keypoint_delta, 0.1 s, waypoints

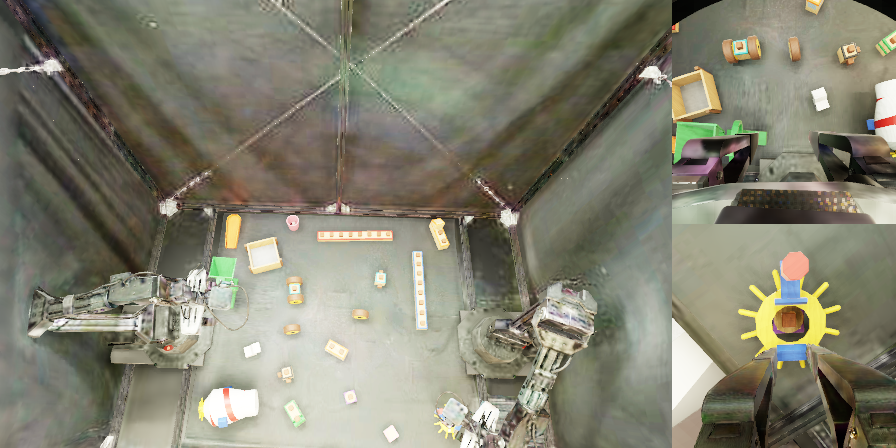R 344 1177 -20, -20 97 16, 57 -2 82, 20. L -294 1030 257, 35 94 5, -1 6 -100, 51. Camera 1244, 1 90 44, 100 -2 0

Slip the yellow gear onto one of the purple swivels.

R502505500510500516487501483 L500501499501501498500499507
